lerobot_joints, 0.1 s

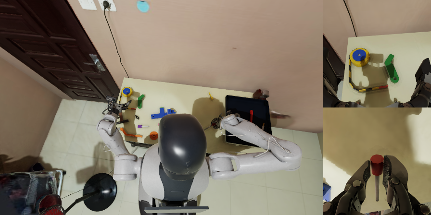R joints -94 28 71 -127 100 34 -8, 304 -359 72, 23 9 -97, -84 -49 -24, 19. L joints 83 -85 -123 -127 50 -33 -62, 457 339 256, 93 -27 -24, -28 -96 1, 121. Camera 26 56 1227, 34 1 -94, -1 -100 -1
{"right_j1.pos": -94.1, "right_j2.pos": 27.6, "right_j3.pos": 70.9, "right_j4.pos": -127.3, "right_j5.pos": 99.8, "right_j6.pos": 34.0, "right_j7.pos": -7.6, "right_grip.pos": 16, "left_j1.pos": 83.0, "left_j2.pos": -85.2, "left_j3.pos": -122.8, "left_j4.pos": -127.2, "left_j5.pos": 50.3, "left_j6.pos": -33.1, "left_j7.pos": -61.8, "left_grip.pos": 100}

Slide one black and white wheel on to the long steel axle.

{"right_j1.pos": -96.4, "right_j2.pos": 25.8, "right_j3.pos": 71.8, "right_j4.pos": -126.5, "right_j5.pos": 99.0, "right_j6.pos": 33.4, "right_j7.pos": -8.6, "right_grip.pos": 0, "left_j1.pos": 83.0, "left_j2.pos": -85.2, "left_j3.pos": -122.8, "left_j4.pos": -127.2, "left_j5.pos": 50.3, "left_j6.pos": -33.1, "left_j7.pos": -61.8, "left_grip.pos": 100}
